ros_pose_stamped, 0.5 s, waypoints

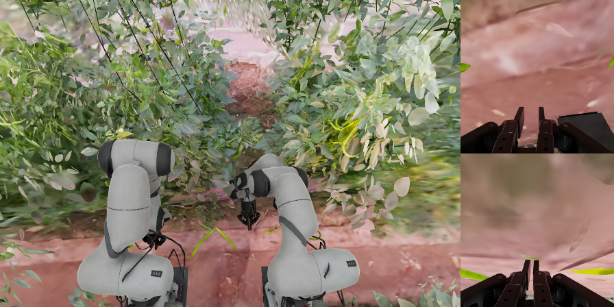R 338 -154 15, -70 -9 -71, 13 -99 -1, 7. L 210 337 145, -40 9 -91, -22 -98 0, 23. Camera -126 -11 1509, 54 -2 -84, -1 -100 2
right_pose: {position: {x: 0.3384, y: -0.1535, z: 0.0149}, orientation: {x: 0.923, y: 0.063, z: -0.379, w: 0.022}}
right_gripper: {position: 0.0074}
left_pose: {position: {x: 0.2101, y: 0.3366, z: 0.1451}, orientation: {x: -0.972, y: 0.109, z: 0.206, w: 0.025}}
left_gripper: {position: 0.0226}

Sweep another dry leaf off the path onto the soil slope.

right_pose: {position: {x: 0.3496, y: -0.1539, z: 0.0129}, orientation: {x: 0.924, y: 0.063, z: -0.376, w: 0.023}}
right_gripper: {position: 0.0077}
left_pose: {position: {x: 0.2102, y: 0.3367, z: 0.1450}, orientation: {x: -0.972, y: 0.110, z: 0.206, w: 0.025}}
left_gripper: {position: 0.0223}
